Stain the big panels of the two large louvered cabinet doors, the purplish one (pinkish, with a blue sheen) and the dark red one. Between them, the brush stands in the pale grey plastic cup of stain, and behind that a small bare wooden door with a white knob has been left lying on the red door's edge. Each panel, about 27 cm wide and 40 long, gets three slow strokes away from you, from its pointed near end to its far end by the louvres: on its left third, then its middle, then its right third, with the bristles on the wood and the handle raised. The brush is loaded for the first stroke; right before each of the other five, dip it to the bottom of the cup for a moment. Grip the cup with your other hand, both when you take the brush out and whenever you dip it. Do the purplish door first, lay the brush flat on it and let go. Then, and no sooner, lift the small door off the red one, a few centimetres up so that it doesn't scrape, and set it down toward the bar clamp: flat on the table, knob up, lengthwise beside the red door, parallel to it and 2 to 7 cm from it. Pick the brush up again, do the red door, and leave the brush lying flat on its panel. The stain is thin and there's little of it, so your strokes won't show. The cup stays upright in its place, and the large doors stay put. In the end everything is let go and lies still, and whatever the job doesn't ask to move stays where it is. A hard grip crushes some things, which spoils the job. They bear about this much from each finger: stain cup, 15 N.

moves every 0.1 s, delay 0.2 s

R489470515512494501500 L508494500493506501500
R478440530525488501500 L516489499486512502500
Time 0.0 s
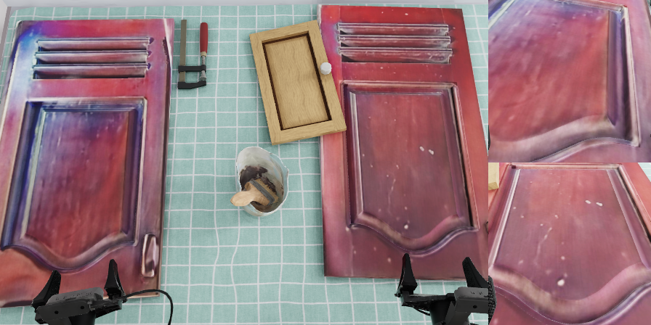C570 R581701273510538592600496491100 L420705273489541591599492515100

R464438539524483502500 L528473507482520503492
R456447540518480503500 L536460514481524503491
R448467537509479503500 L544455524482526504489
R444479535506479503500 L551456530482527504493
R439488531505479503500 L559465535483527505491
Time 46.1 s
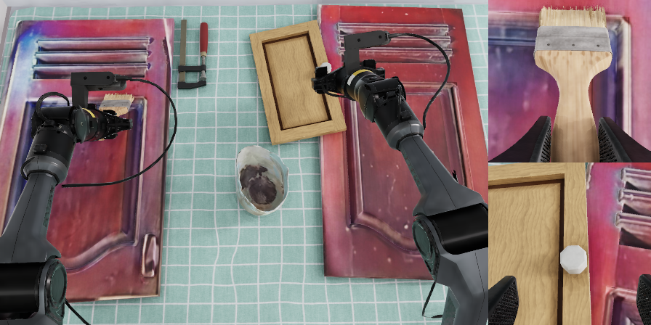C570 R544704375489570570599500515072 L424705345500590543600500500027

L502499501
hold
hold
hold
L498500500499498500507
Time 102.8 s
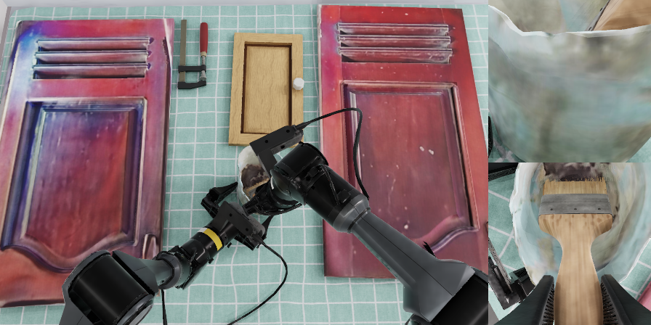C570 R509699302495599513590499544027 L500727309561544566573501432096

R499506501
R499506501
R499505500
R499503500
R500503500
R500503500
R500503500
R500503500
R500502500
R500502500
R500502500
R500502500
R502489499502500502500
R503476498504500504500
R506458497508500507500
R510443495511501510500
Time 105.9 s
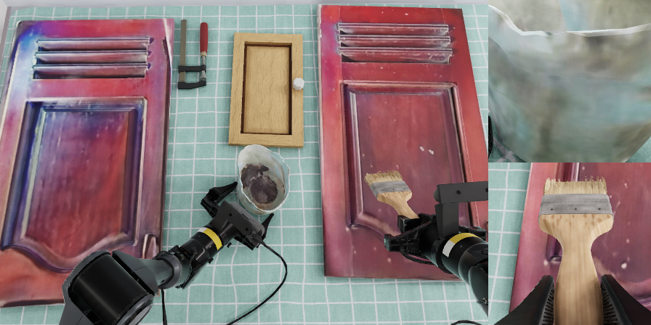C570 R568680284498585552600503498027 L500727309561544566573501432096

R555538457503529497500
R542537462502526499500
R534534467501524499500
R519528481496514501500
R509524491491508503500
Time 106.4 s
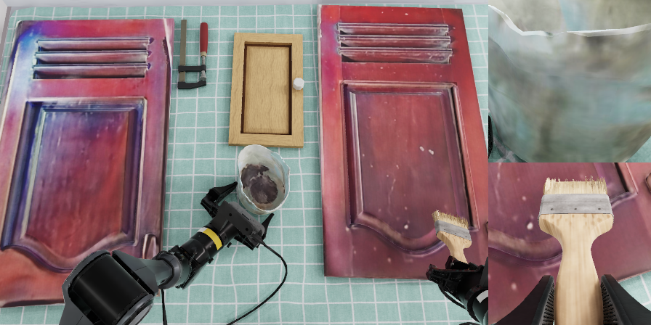C570 R589696267521585549591501460027 L500727309561544566573501432096

R504513498493503503500
R501506500497501501500
hold
hold
hold
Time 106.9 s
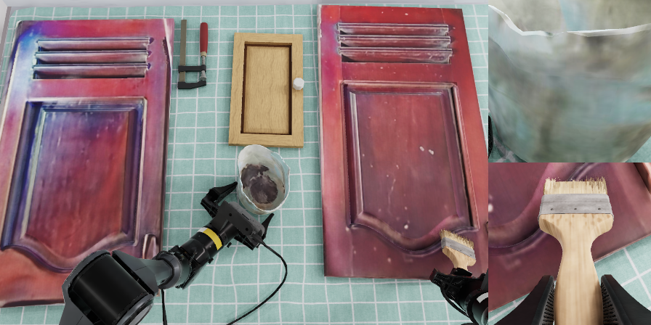C570 R592702265522589540588500453027 L500727309561544566573501432096

hold
hold
hold
hold
hold
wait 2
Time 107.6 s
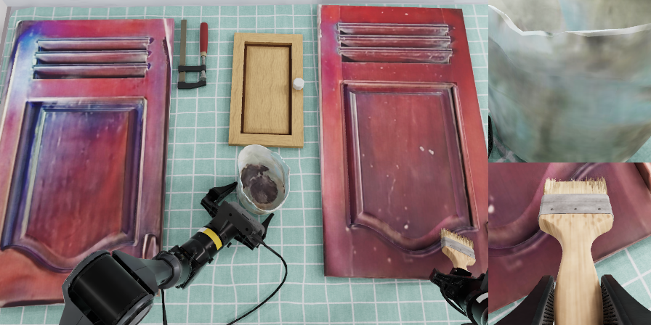C570 R592702265521589541588500453027 L500727309561544566573501432096

hold
R503500510503499499509 L500500500500500500514
R505500521506498498500
R505500527504497499500 L493496491499500501500
R503501528502496500500 L485491482
R501501527500496500500 L476487472497500502500
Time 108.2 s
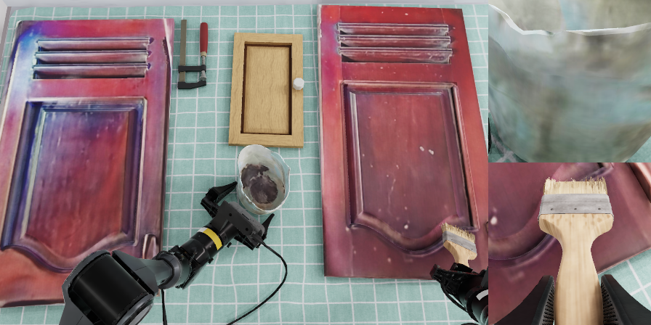C570 R593702269523586545589501454027 L500727309561545566573501432099

R501499529500496500500 L472485467496500503500
R501497530500497501500 L469486464495500505500
R502497530 L468488463494500506500
R502497529500498501500 L470483465496500504500
R502498529500498501500 L473477468
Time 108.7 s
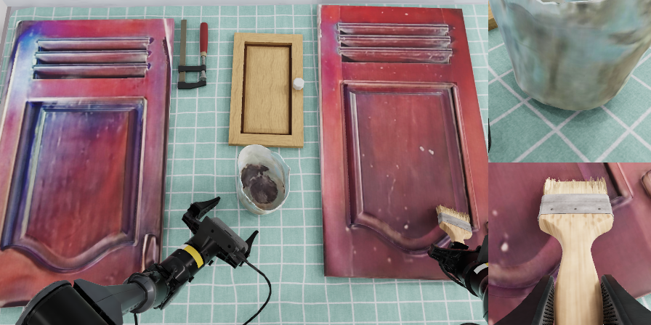C570 R594703279520588544591500459027 L488722296558551563573501432099

R502498529 L481464477504501496500
R502498529500497500500 L487455485509501492500
R501500528 L494467492508501494500
R501500528499498501500 L497483496504501497500
R501500528499498501500 L498496497
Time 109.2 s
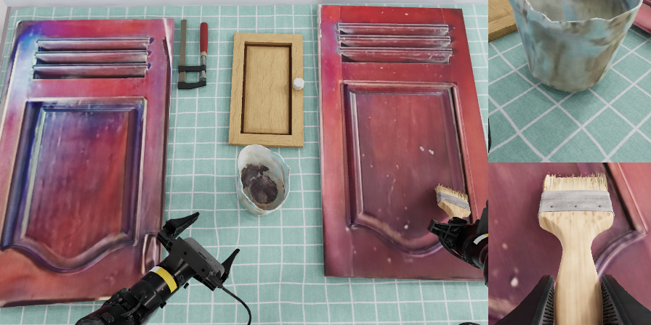C570 R595704289518588543592500461027 L481707288561545565573501432099

R502500528 L498500497
R501499528499498500500 L499500498
R501499529
R501499529499498501500
R502500528
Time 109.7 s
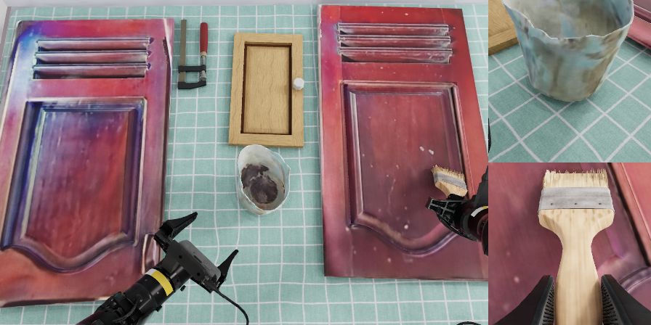C570 R595704300517589542593500464027 L481707287561544565573501431099

R502500528
R501500527499498500500
R500500528
R500500527
R500500527498499501500
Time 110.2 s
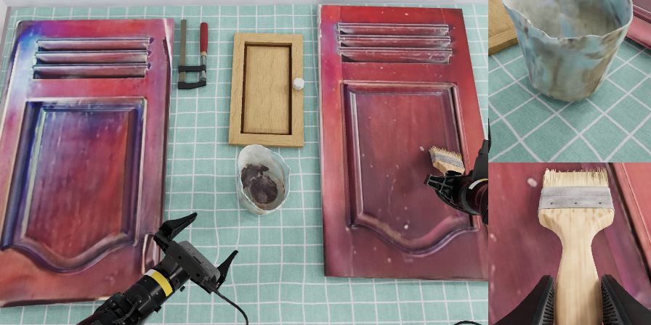C570 R596704311516589542594500466027 L481707287561544565573501431099

R501500526
R501501525
R501501525498499501500
R501502525
R501501525498499501500
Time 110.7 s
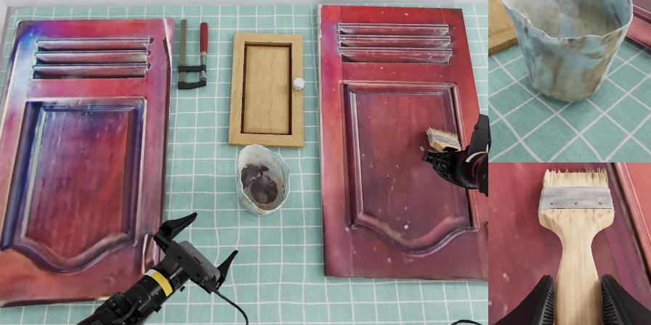C570 R597704323515590542594500467027 L481707287561544565573501431099

R500501524
R499501524497498501500
R499502524497498501500
R499502524497498501500
R499502524
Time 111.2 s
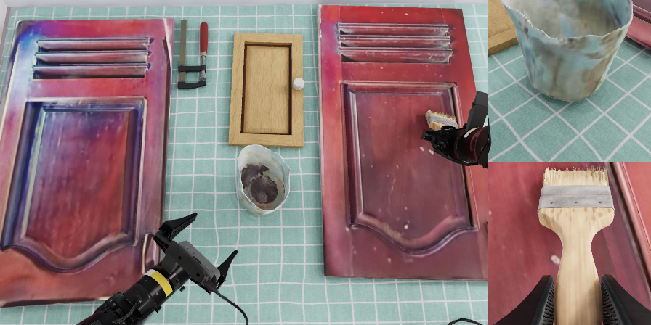C570 R598704334515590541595499468027 L481707287561544565573501431099

R499502524
R499502524
R499502524
R500500528500499501500
R500497532502499500500
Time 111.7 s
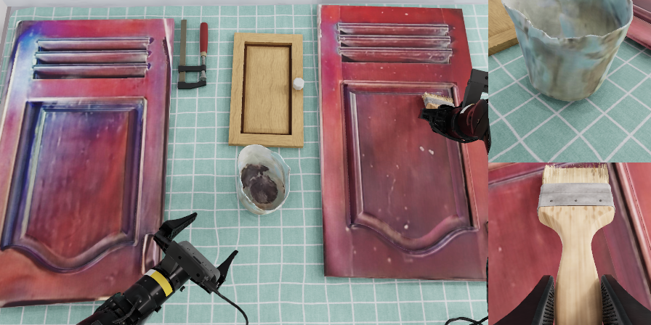C570 R598705344514590541595499470027 L481707287561544565573501431099

R500498522
R499498511
R499498503
hold
hold
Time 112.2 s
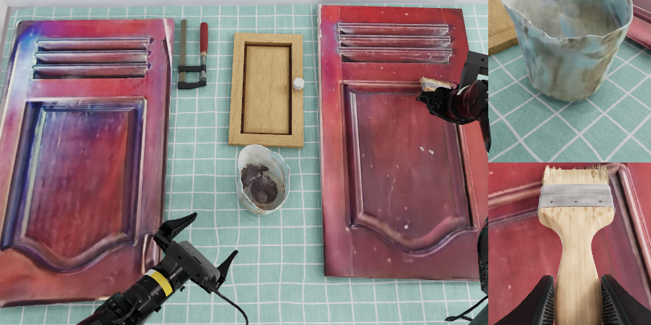C570 R599705352514589543596499470027 L481707287561544565573501431099

hold
hold
hold
hold
hold
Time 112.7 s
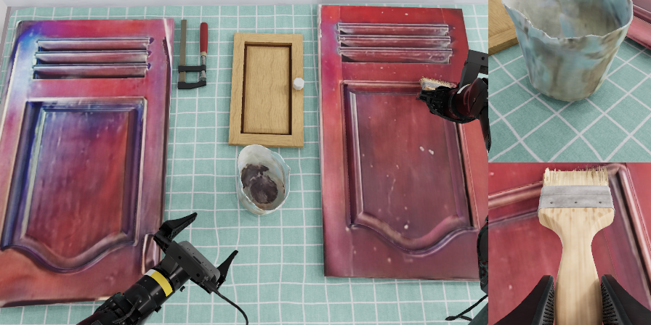C570 R599704353514590542596499470027 L481707287561544565573501431099

R499500500500499501507
R498500501
R498483505506496500500
R498466509513494498500
R497464500515492497500
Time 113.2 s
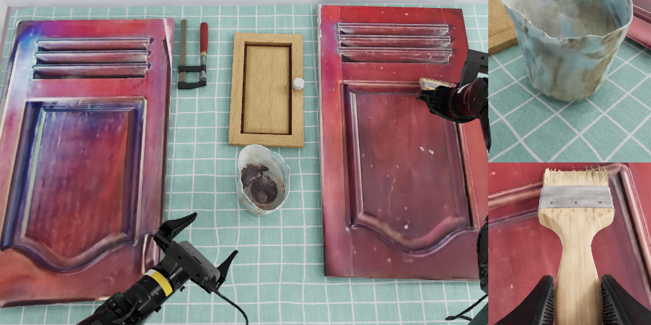C570 R598704353513590542596500472027 L481707287561544565573501431099

R497469490515491496500
R495494470508492497500
R493514457502494499500
R497526462500497500500
R502529473
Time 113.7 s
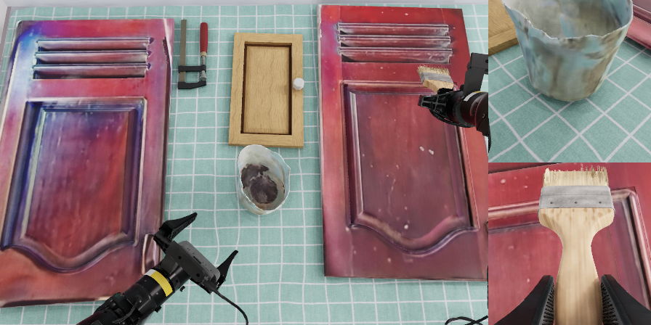C570 R594698346509583554599500484027 L481707287561544565573501431099

R506528483502501500500
R506527486
R504530484500501500500
R502535481497501500500
R501537480495501500500
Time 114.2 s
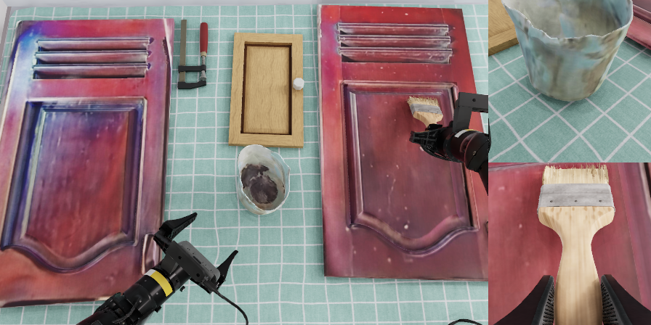C570 R593709337508583555599500485027 L481707287561544565573501431099

R501537481494501501500
R500537481493501501500
R499536480491501501500
R500528483492501501500
R499519486494501501500
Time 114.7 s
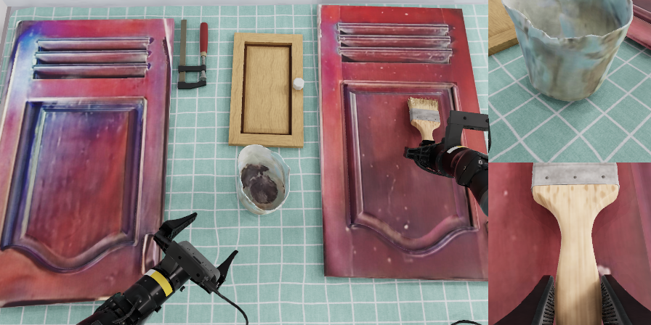C570 R593720332508586551599500484027 L481707287561544565573501431099

R499513489496500501500
R500511491497500500500
R500510492
R500509492
R500507493
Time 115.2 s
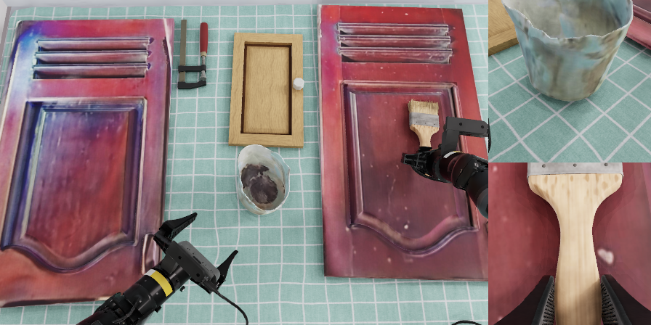C570 R593723330508587548599500484027 L481707287561544565573501431099

R500506495
R500504497
R500502499
hold
hold
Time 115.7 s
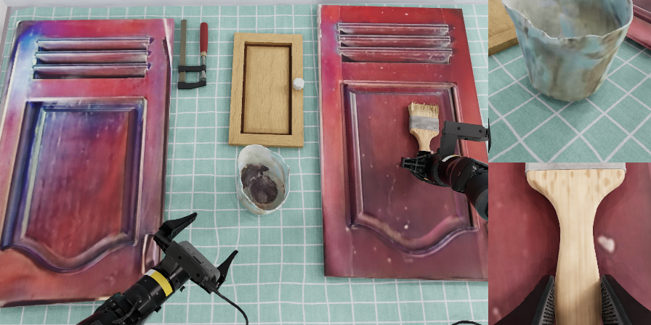C570 R593725328508588546599500483027 L481707287561544565573501431099

hold
R500499501500500500523
R500499501500500500523
R500498501500500500513
hold
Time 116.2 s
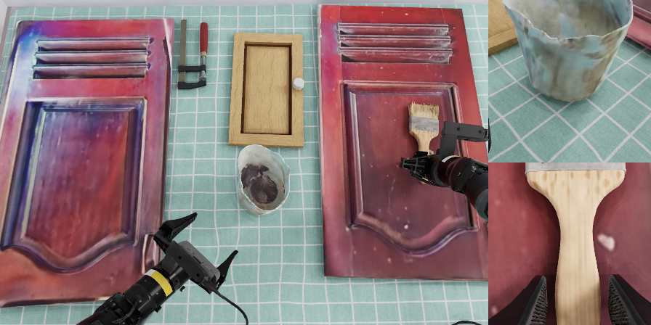C570 R593725328508588546599500483049 L481707287561544565573501431099

hold
R500498501
R500486501504500500500
R500474501507500499500
R500461498510500499500
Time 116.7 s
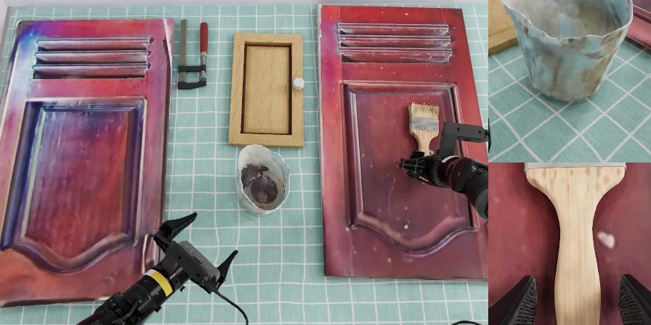C570 R593725328508589546599500483050 L481707287561544565573501431099

R500456496511500498500
R500458494511501499500
R501462493510501499500
R501477494506501500500
R502488496503501500500
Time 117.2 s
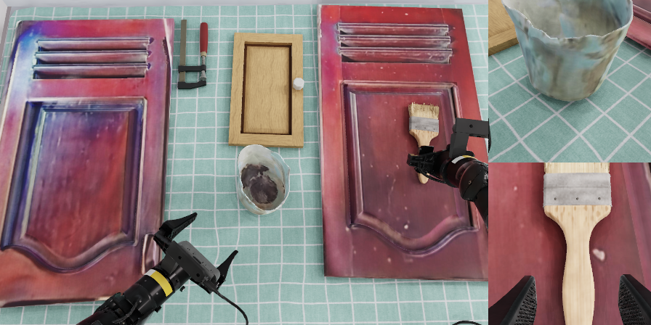C570 R592709327509581558599499485050 L481707287561544565573501431099

R502497498
R502499498
R503499498
R502499498
R502499498
R501499499
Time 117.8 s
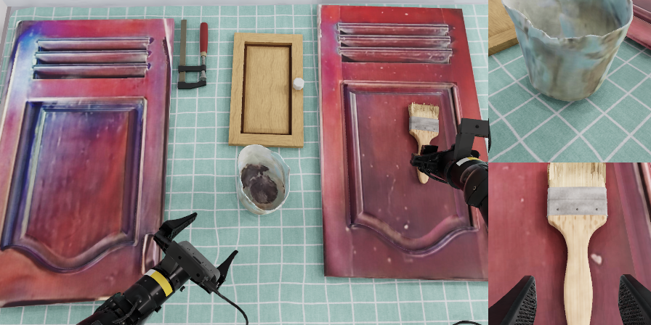C570 R592706327510580560599499484050 L481707287561544565573501431099

hold
hold
hold
hold
hold
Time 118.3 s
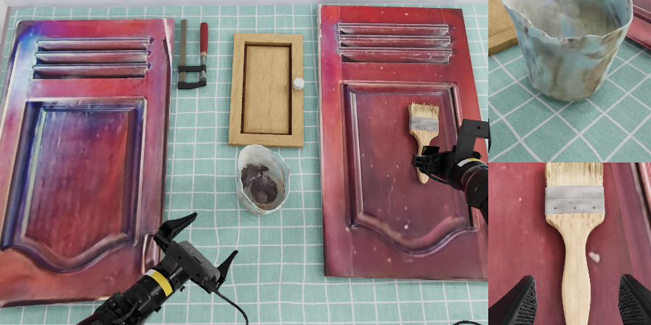C570 R593706327510580560599500484050 L481707287561544565573501431099

hold
hold
hold
hold
hold
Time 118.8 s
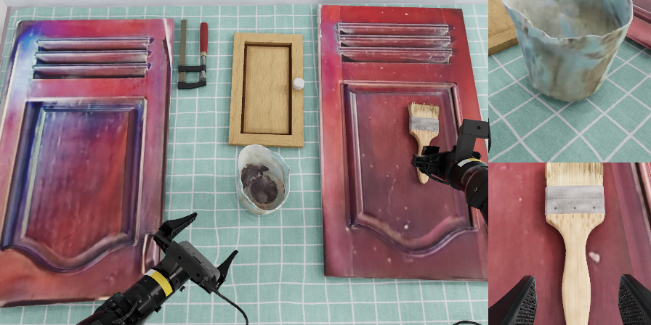C570 R593706327510580560599500484050 L481707287561544565573501431099

hold
hold
hold
hold
hold
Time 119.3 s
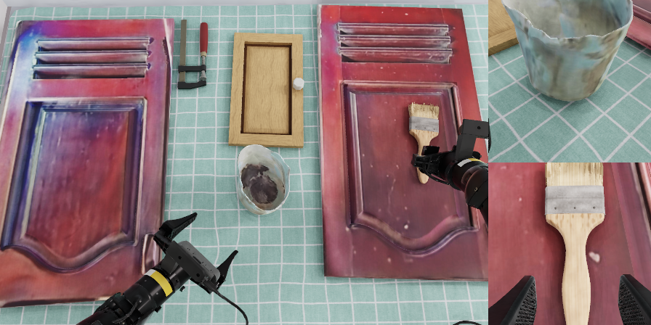C570 R593706327510580560599500484050 L481707287561544565573501431099

done
